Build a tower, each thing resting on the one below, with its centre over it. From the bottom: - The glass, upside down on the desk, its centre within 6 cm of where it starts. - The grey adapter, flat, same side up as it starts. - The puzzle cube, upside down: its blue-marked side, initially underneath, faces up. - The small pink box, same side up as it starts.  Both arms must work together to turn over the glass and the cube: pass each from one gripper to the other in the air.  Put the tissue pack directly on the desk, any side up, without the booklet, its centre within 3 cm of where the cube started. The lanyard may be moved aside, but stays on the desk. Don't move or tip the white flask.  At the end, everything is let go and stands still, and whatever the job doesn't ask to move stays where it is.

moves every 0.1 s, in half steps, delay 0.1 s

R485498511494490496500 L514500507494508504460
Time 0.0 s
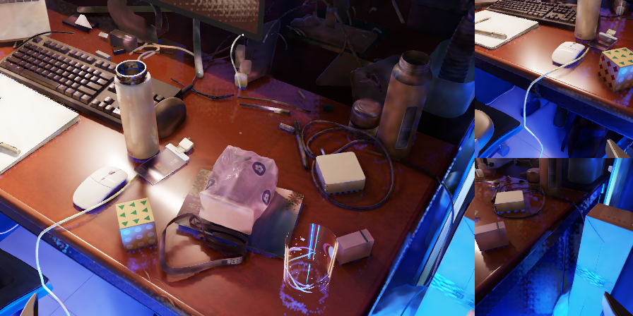C543 R579657339504521598600500496088 L428658349504524597600499496088

R470496524488480495500 L529502516489518511460
R447480542485464491500 L550490527485532519465
R429470553483452487500 L565480536485540523484
R420470559481446485500 L573480539484546525494
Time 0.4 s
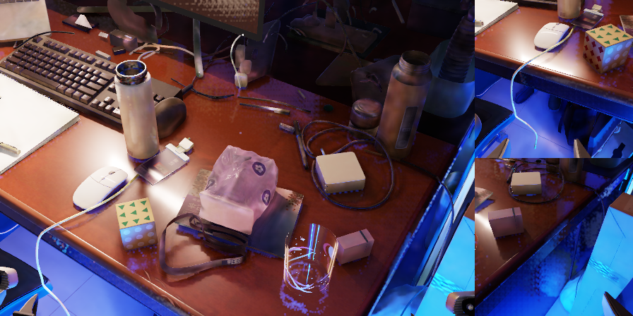C543 R573658344490534593599497511088 L434661352514538591598505482042

R420474559477446485500 L573484539482546525500
R419482555475446486500 L573490537478548526500
R419490551471446484500 L572498533474548528500
R421496545469446484500 L572504529472548528500
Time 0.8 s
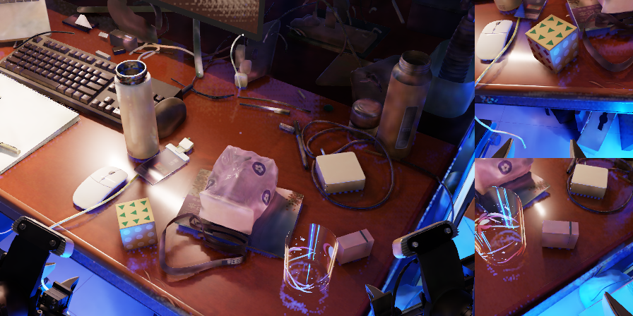C543 R558654357464552578589494545088 L448659359532556576587515453039

R423496543469446486500 L572506527472548528500
R440498528475456490500 L572506527472548528500
R455500515481466491500 L570508525470548528500
R474500502490480495500 L568510522470548528500
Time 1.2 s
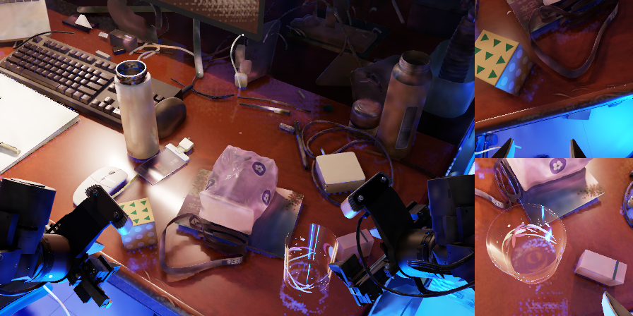C543 R546653366450567554572498570088 L462660366540575553565516426039

R488500495496490498500 L567510518468548526500
R496498494 L565508516468546526500
R496496496 L561508514468546526500
R496494498 L547506507473538522500
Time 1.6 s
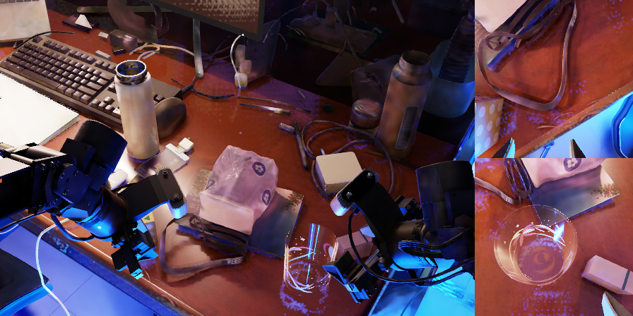C543 R544654366448570549568499574088 L475661373538589525539509408039

R496494498 L532504498479530515500
R496496498 L513500491487516509500
R496496496 L503500490494506502500
R496496496 L499498492
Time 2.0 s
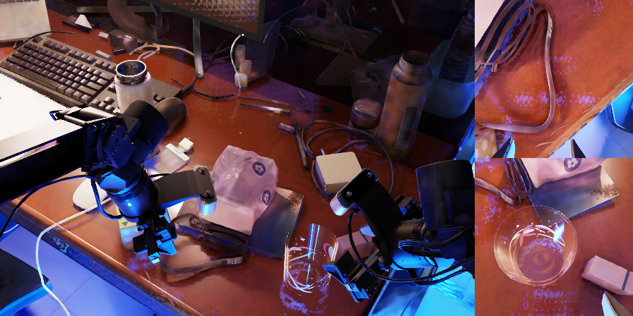C543 R544654366448570549568499574088 L481662375532594509524502403039

R496496496 L500496496
R496496496 L500496496
R496496496 L500496496
R496496498 L500496496
R498496498 L502496494
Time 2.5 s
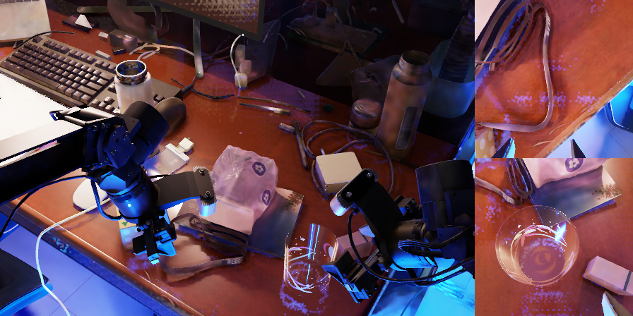C543 R544654366448570548567499574088 L481662374532594509523501403039

R498496500 L502496494
L500496496
L500496496
L502496496
L502496496
L502494496
L500496496
L500496496
L510524497
L520554501498504500500
L526570504
L526572504
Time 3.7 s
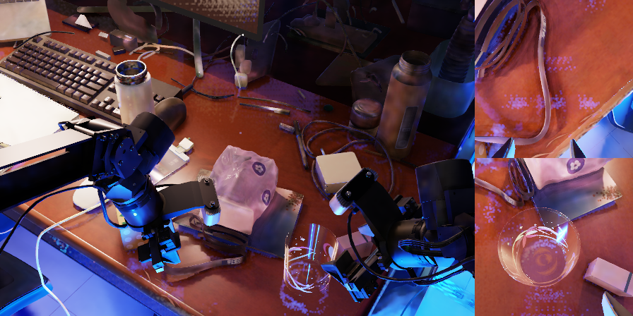C543 R544653366447570548567499574088 L483669374531595508522501402039

R489516509 L522556507
R475530520 L519548509
R468546528 L510526505
R468550534 L504508502
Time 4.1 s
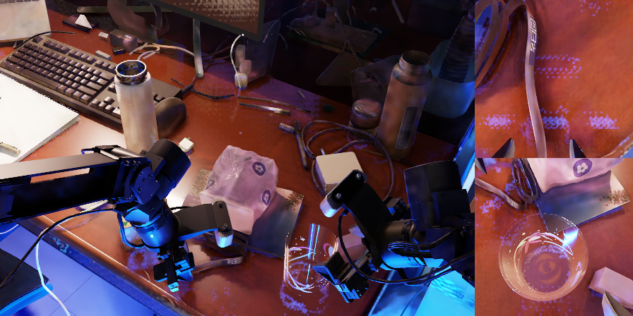C543 R540657368446570547565499576088 L487680375532595507520501402039

R474544532 L500500502500498500462
R480536529 L500500502500498500462
R482532525 L500500500500498500477
R484530525
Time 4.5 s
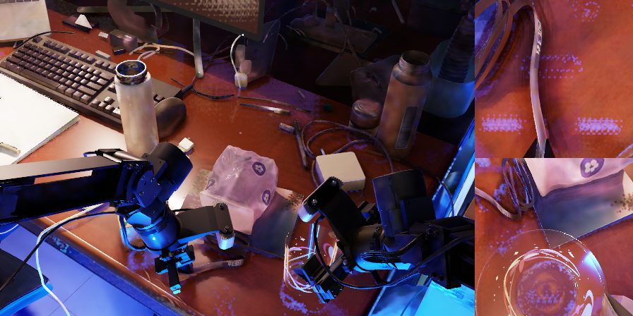C543 R534665372446570547565499576088 L487681375532594508521501402003

R491518519 L511496487
R501506512 L522492474500496500500
R503500508502504500473 L536490466500488500500
R502502506500504500473 L540490467500478500500
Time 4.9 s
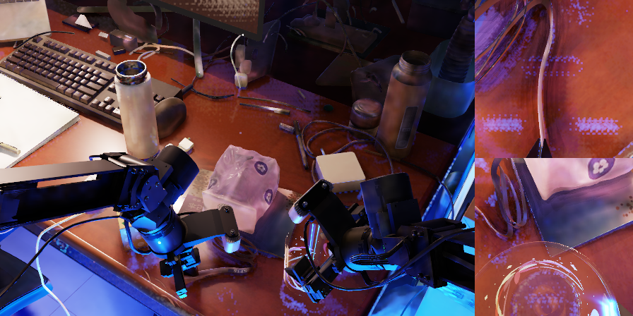C543 R532667375446570547565499576083 L490681372532594508522501402001

R502504504500504500484 L537496480500472498500
R502504504500504500484 L533500486500470498500
R502502504500504500484 L518498495502478498530
R504502504 L502496500502488500530
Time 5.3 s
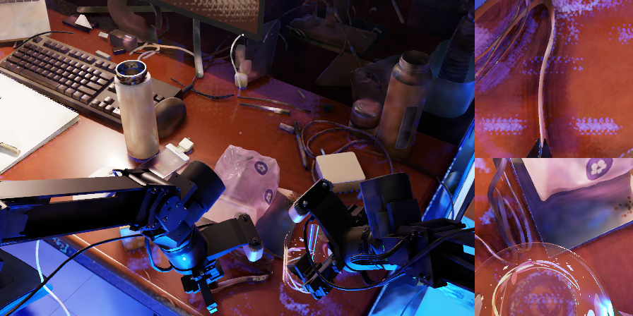C543 R532667375447570548566499575077 L498681367531594512535500406005

R504476504 L498494502500496500520
R504448502 L498492504
R498422502495508514490 L490464499
R492408507494512528490 L480438493
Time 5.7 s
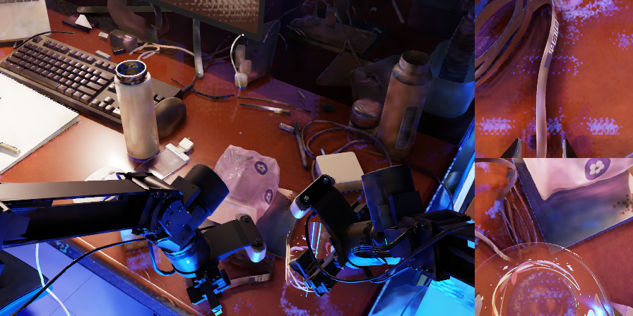C543 R533663374447571546567501574077 L498681367530594512537500407030

R486424503485516545490 L479416491497488486540
R480440501477520554490 L483414489490478473540
R478446503476522560490 L491430487483470461540
R476440508478524562490 L499446486481466453525
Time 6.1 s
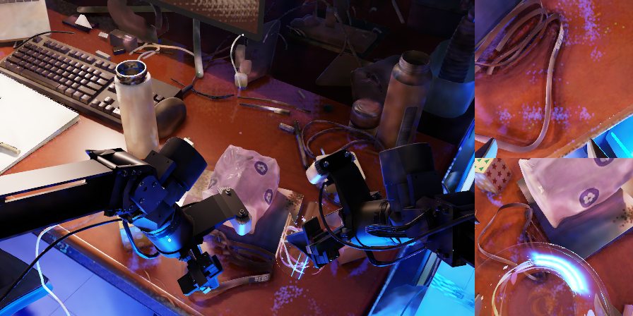C543 R531652374436562546572527564077 L495666366540591513545494411070

R478438507480522561490 L505452490481462449512
R478438505480522561490 L508448493480462447500
R478438505480522563490 L510444495482462447500
R480436505480522563490 L510442497482462447500
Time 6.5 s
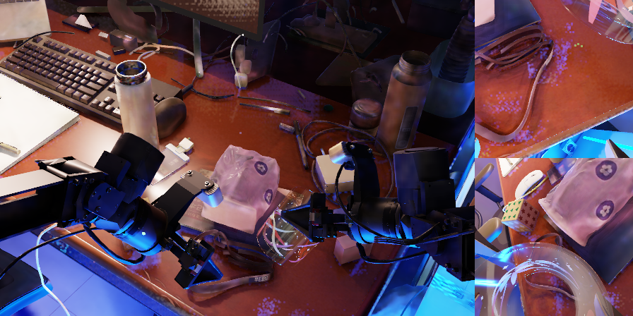C543 R528645374425545549566560545077 L494659364562577515559468426087

R480434507480522563490 L510440497482462447500
R480432505482522561490 L508440499482464447500
R482432505482522561490 L506440500482464447500
R484432507482524561490 L506440500482462445500
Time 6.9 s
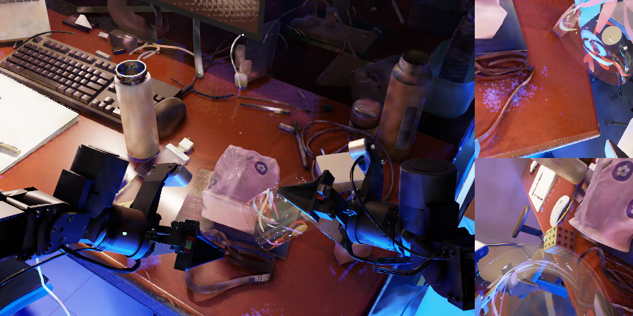C543 R524638374420525555544586524077 L495650362578557525561441447087

R489432509482526561490 L504438500484462445500
R491430509482526561490 L504436500484462445500
R495436508487522553490 L502436502484462447500
R499442508491520545490 L502436502482462445500
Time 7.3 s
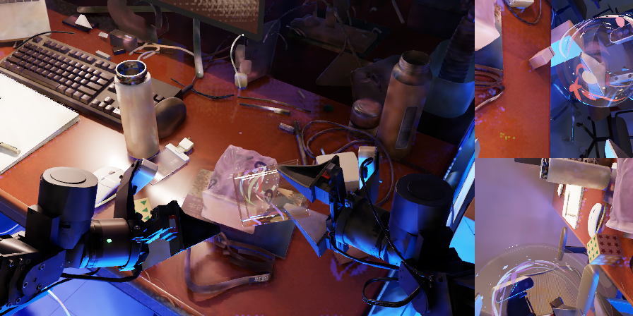C543 R521631374423508564514599504077 L495642361585535540548418469088

R503456508498514526490 L498436502482460445500
R507466508505508514490 L496436502482460445500
R506472506509506507490 L494438502482460445500
R506472504511504507490 L494440502482460445500
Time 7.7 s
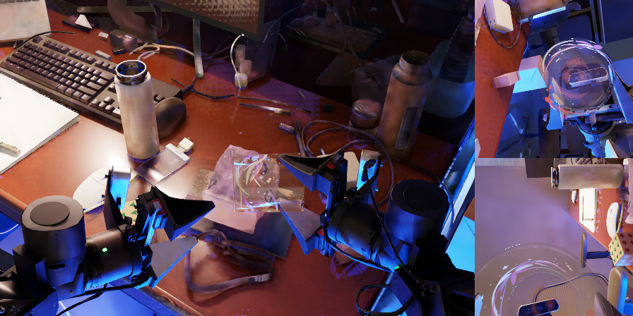C543 R520628375427503568502600498077 L496632360581514557525404488088

R506474506510504505490 L492448503487466455500
R506474506510504505490 L490458505490472463500
R506474506508504505490 L492474505494482476500
R504474504508504505490 L494484504499492488500
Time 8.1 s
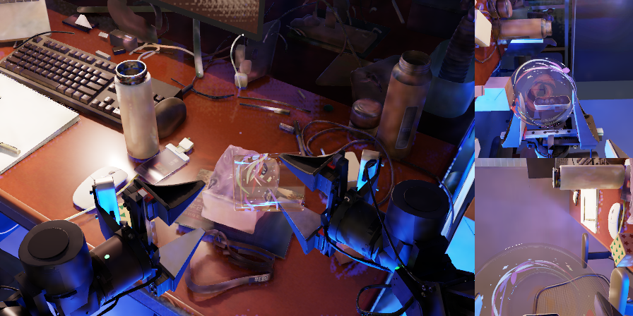C543 R520628375427502568501600498077 L496625360570501571502400499088

R504476504508504505490 L496490502
R504476506508504505490 L498492502
R506474506510504503490 L498494502
R506476506510504503490 L498494502
R506476506508504505490 L498492500
R504476504508504505490 L498494500
R504474504508504505490 L498494500
R504474506510504503490 L498492500
R506476506510504503490 L498492502
R506476506508504505490 L498492502
R506476506508504505490 L498492500
R504474504510504505490 L521498515500498498500
R504476506510504503490 L544502527498496500500
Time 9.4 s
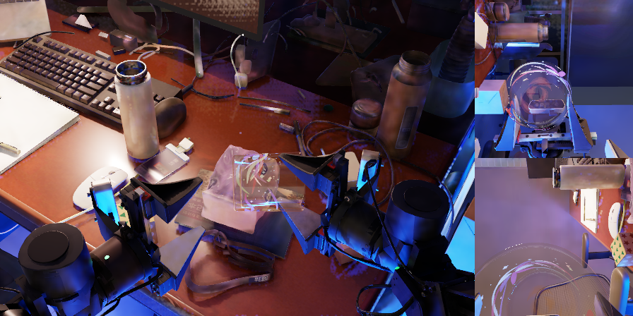C543 R520628375427502568501600498077 L496625360569500572500400500088

R506474506510504503490 L563504540498496500500
R506476506508504505490 L567500548500496500500
R504476506508504505490 L555496546
R504476504508504503490 L541492541
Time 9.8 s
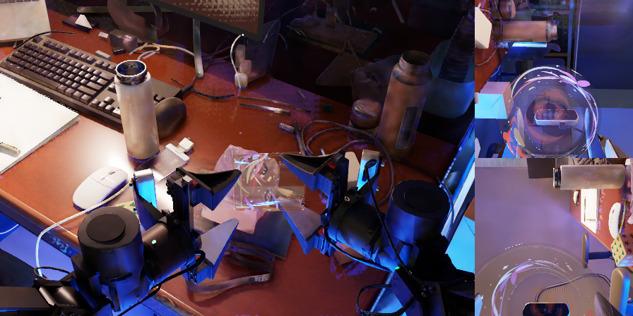C543 R520628375427502568501600498077 L508628368569504573503400503088

R504476504510504503490 L531488538504496496500
R504476506508504503490 L528488534
R506474506508504505490 L516488523
R506474506508504505490 L505488510
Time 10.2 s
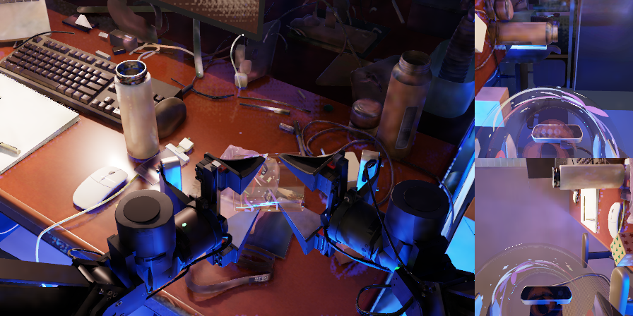C543 R520628375427502568501600498077 L515629374568504573503400503088

R506474506510504505490 L500488504502498498473
R504474506510504505490 L500488504502498498473
R504472504510504505490 L498494504500498498484
R504472504510504505490 L498496504500498498486
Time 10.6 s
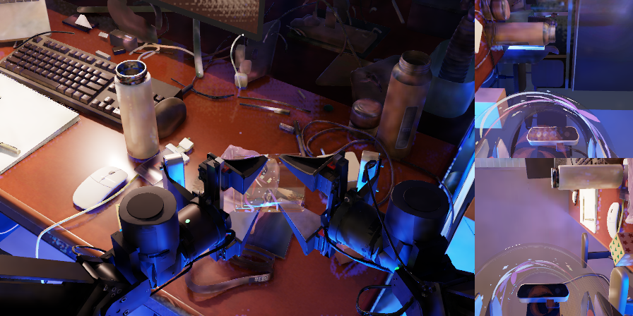C543 R520628375427503568501600497077 L515628375568503573502400502075

R504472506510504505490 L498496504500498498486
R504472504510504505490 L498494504500498498486
R504472504510504505514 L498494502
R506472504510504505511 L498496502
R506472504510504503508 L498496502
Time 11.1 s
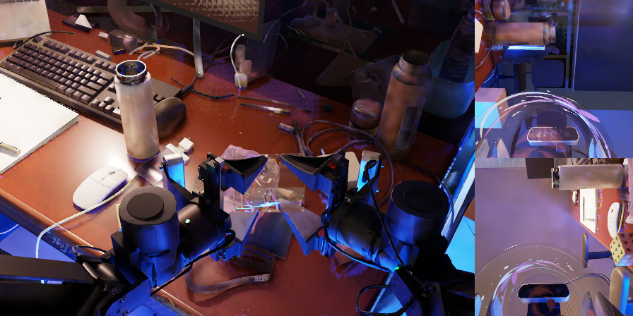C543 R520628375427502568500600497082 L515628375568503573502400502075

R504476504510504503500 L498492502
R527480484510504503500 L498492502
R548480465510504503500 L498492504
R571486451510502497500 L496492504
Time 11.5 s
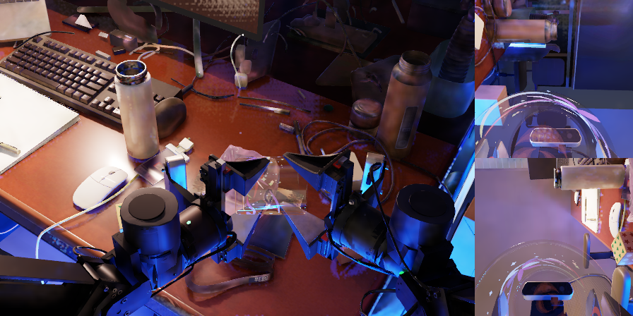C543 R522627372427501568500600498087 L516628374569504572502400503075

R583494448509502491500 L491492511504494500490
R566514498510500469500 L499500508509498511490
R545544545505498448500 L510496499517506521490
R535562570502498438500 L524494494526516532490
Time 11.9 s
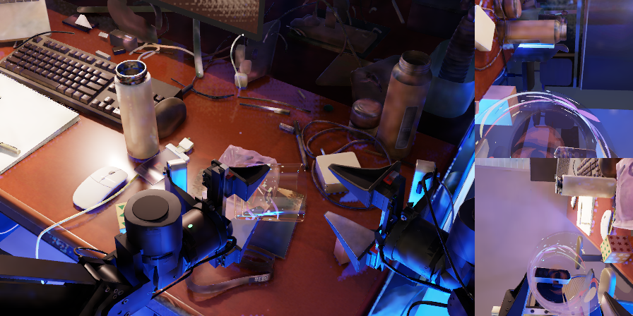C543 R536627368428506569511599503087 L516632374569509572509400504075

R533564574504498434500 L532494492533524542490
R531564576504498434500 L535498490533526548490
R535562578505498431500 L535502490533526550490
R537562578503498432500 L535502490535526548490
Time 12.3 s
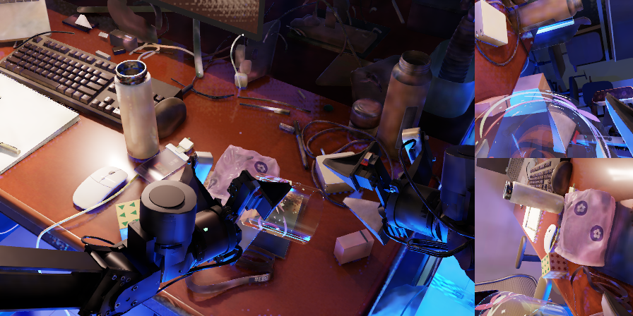C543 R541637382433533567548587506087 L521637372575522563537408487075

R539562576503498432500 L535504490535526550490
R539562574503498432500 L537504490533528550490
R539560574505498431500 L535504490533526550490
R539558576505498431500 L535506490533526548490
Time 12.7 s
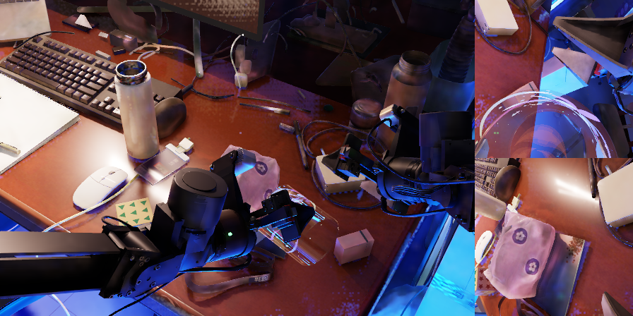C543 R547647397450556566579560509087 L527643370575539554562429465075

R539556576503498432500 L536508492533526550490
R539554574504498434500 L534508496533526550490
R541554571504498434500 L532508496533526550490
R536542556503500448500 L532508494533526550490
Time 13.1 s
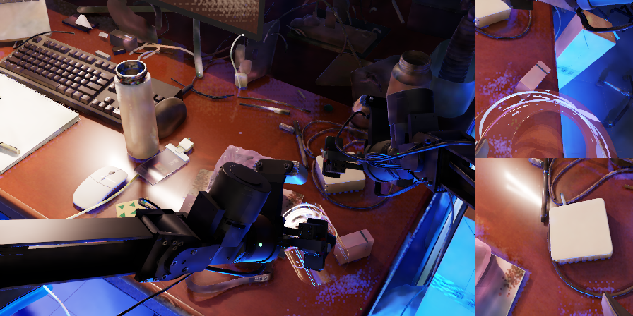C543 R553656412474570566596524513087 L533649367568556547572460443075

R529530540501500460500 L532510494533524550490
R519514521503502478500 L528522498529520540490
R513506507501502488500 L522536501524516532490
R508502503502502494500 L513538507517508517490
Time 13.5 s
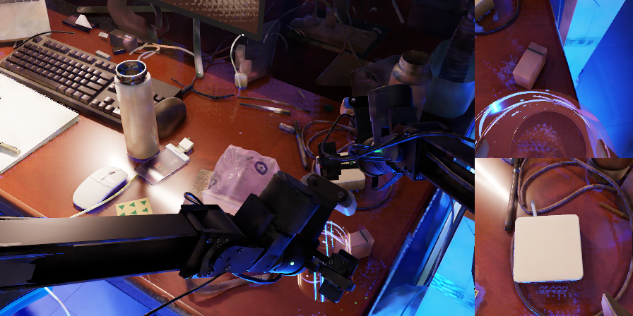C543 R556661418487574566599504515087 L538656364557568546569492428075

R508502501 L507530512512502503490
R506502502 L509518513510500493490
R506502504 L511512515508498493490
R508502503 L507504512506498496490
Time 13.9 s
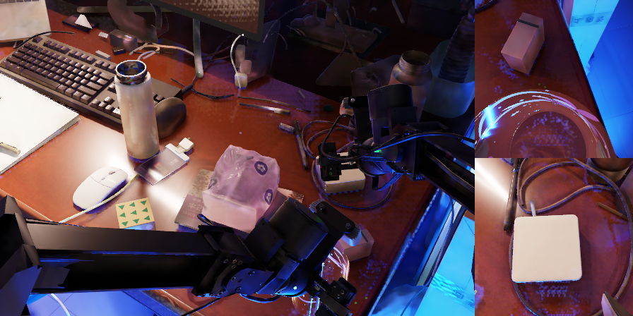C543 R556661418488574566599503515087 L538667363553572546566499425075

R508502501 L505502508504498498490
R508502503 L505492510504498496490
R508502503 L505484512506498494490
R508502501 L507484510506498494514
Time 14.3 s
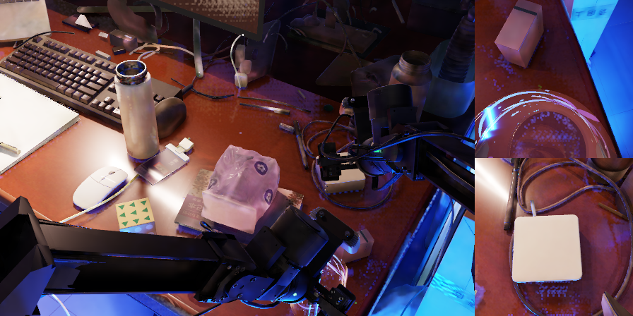C543 R556661418488574566599503515087 L538670363552572545566499425075

R508502503 L507482508506498496514
R508502503 L505484508504498496510
R508502503 L501486508
R508502503 L486466493
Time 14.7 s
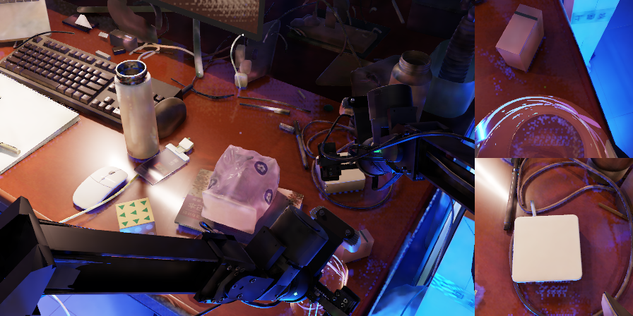C543 R556661418488574566599503515087 L538670363553571546566499425087

R508502503 L470444478
R506502502 L448424469504494498500
R504502502 L438422466502490498500
L414438498500470500500
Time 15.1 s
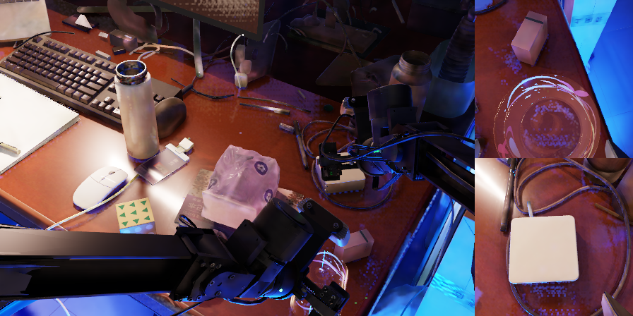C543 R557661419489573567599502515087 L532660359553570547567500426087

L394454531500450500500
L379470552500436500500
L372474559500430500500
L374486558500430500500
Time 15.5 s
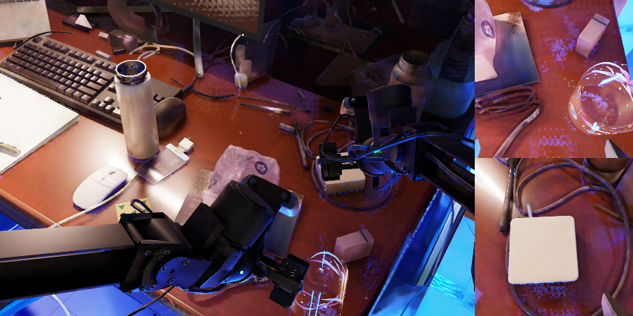C543 R557661419489573567599501514087 L513651363537570561585499448087

L373498556500430500500
L371514555500430500495
L369520553500430498495
L377522550502434498500
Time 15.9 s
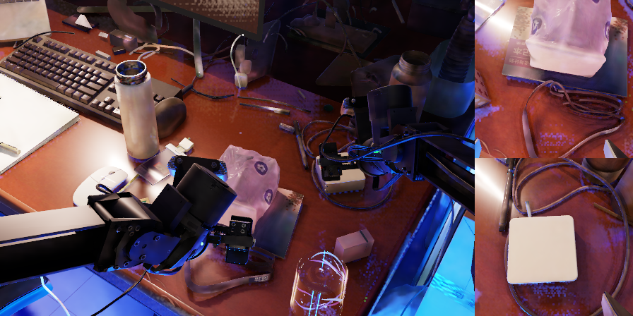C543 R557661419489573567599501514087 L490652374508571570599499488085

L383526548502438500500
L410526536502450502500
L432520527500462502500
L463506514502480502500
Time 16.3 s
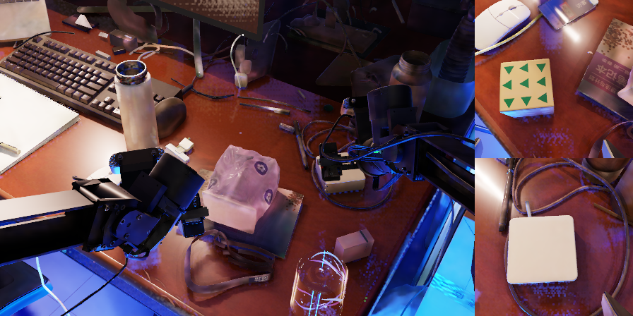C543 R557661419489573567599501514087 L471658382484571568597499523083

L484496505504490502500
L492494503504494502500
L492494503
L492494503
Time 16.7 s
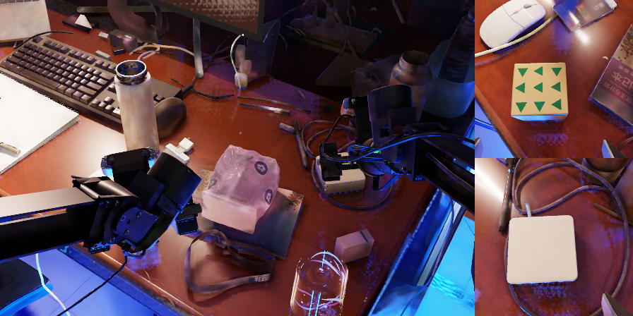C543 R557661419490573567599501514087 L469659383481571568596499528083

L492494503
L492494503
L494496502
L496496500
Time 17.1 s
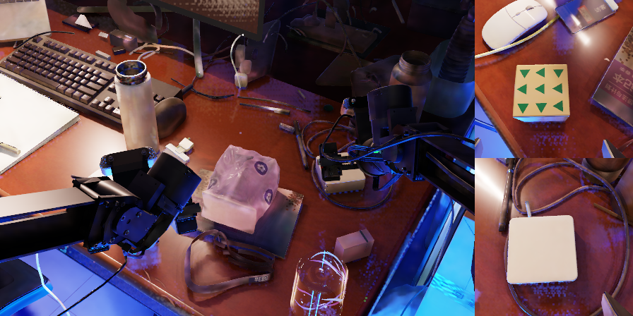C543 R557661419490573567599501514087 L468658383480571568596499529083

hold
hold
R497520514498498500500 L493514514
R494540528496496498500 L486532527
R491558539496494498500 L483550539500496500500
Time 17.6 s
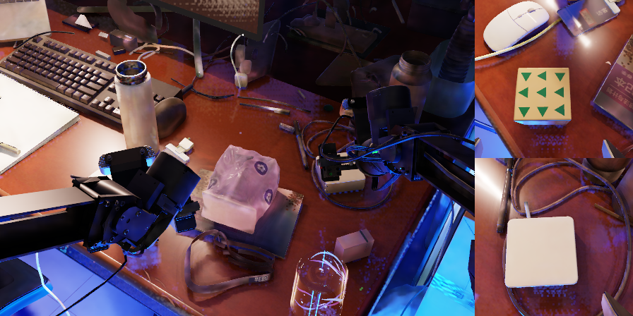C543 R557664420490574566599501514087 L467659385479570568595499531083

R487560545496492500500 L487556543
R487548543498494500500 L493546541
R488538535 L494538536
R490528529 L498532532
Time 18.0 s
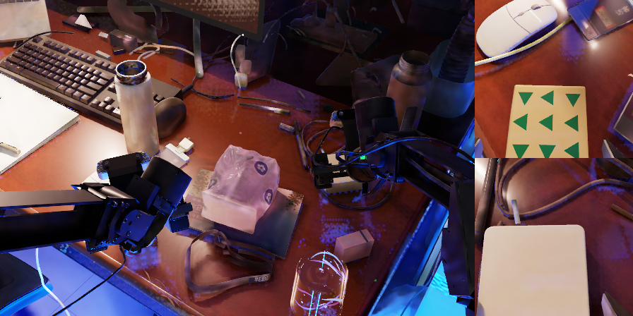C543 R556676428489576564599500517087 L464669392477570567594499533083

R490526529 L498530530
R491514519 L501516520
R492500507 L505504510
R494492502502498502476 L506498506502502498460
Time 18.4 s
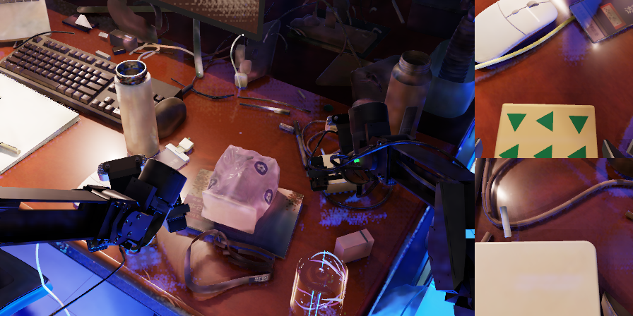C543 R555681432489577564599499517087 L462673396477570567594500533083

R494494502502498502476 L506500504500502498460
R496494504502500502486 L506500504500502498475
R496494504502500502486 L504502502500502500488
R496492504502500502486 L504502502500502500488
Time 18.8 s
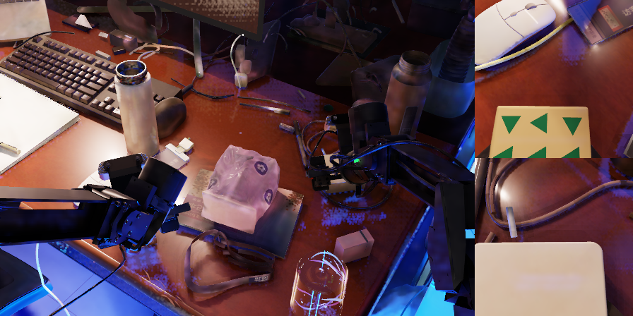C543 R555681432488576563598500518078 L462673396477570567594499533056

R496494502 L504502502500502500488
R496466502 L504472502
R496438500 L504444502500502498490
R491416485504498502490 L510420497503506484490
R486396473508496501490 L518410493506508472490
R474402442510492501490 L525428488505508462490
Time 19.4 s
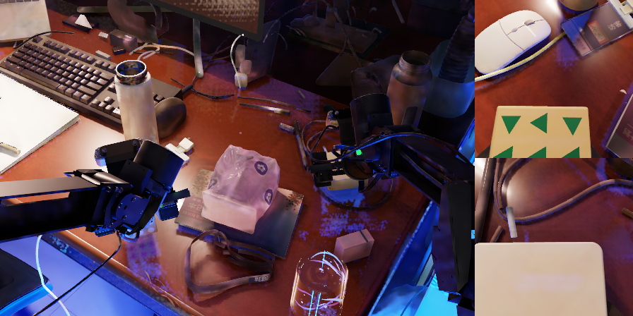C543 R555675429488578561598500518078 L464663396482571568595494531056

R468422414508490501490 L531444488505510458490
R463432398508490503490 L533456488505512454490
R463426398510490503490 L533458490507510451490
R463422400512490505490 L536452492509510449490
